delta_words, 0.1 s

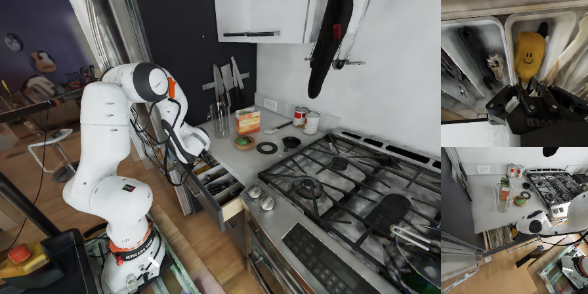R -132 705 846, 32 92 22, -48 -4 88, 34. Camera 593, -6 57 82, 100 10 0

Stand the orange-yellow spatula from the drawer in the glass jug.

R right 8 down 14 away 1 tipaway 0 open 1
